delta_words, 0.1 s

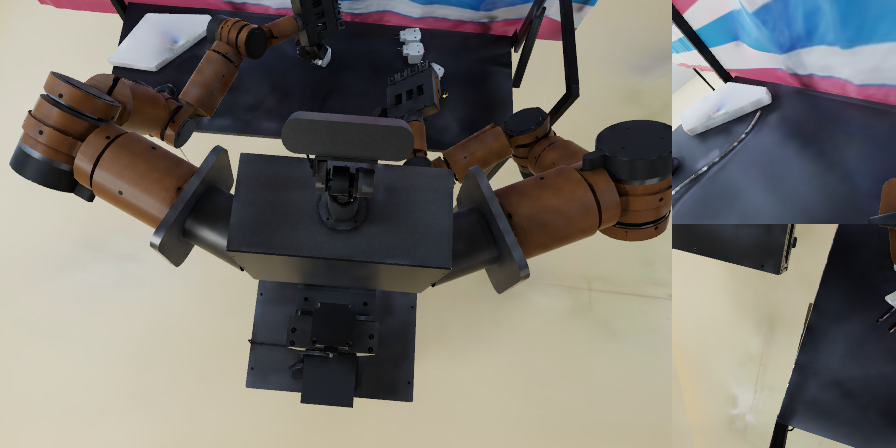R 221 1214 655, 35 93 -9, -52 11 -85, 37, tips -94 -74 149, -104 -124 151, -69 -128 147, -37 -90 43, -19 -109 35. L -81 1201 915, -58 76 30, 37 -8 92, 64, tips -96 71 151, -113 138 155, -88 156 152, -36 90 44, -19 110 34. Camera 1281, 1 96 27, 100 -1 0

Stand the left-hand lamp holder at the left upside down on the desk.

R left 2 down 9 near 1 tipnear 1 cw 2 tipright 1 close 1t499500501i500500500m500500500l500500499 L left 3 down 11 tipaway 0 close 1t500500500m500500500r500500499l500500500
